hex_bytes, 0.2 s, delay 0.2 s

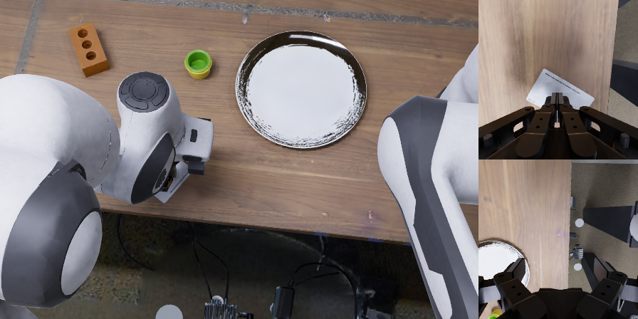R 270 800 294, 0 100 1, -10 0 -99, 85. L -129 1075 377, 0 100 0, -12 0 -99, 1. Camera 1109, 0 94 35, 100 0 0

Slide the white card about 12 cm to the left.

800800800800800800005800800860800800800FEA
